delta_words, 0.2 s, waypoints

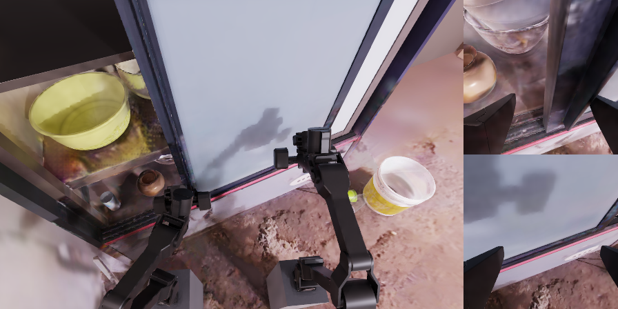R 212 657 465, -7 66 75, 100 1 8, 86. L -176 790 384, -9 54 84, 99 0 11, 67. Camera 932, -1 82 57, 100 1 0

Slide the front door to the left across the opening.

R up 1 tipaway 0 L left 15 near 7 ccw 1 close 2
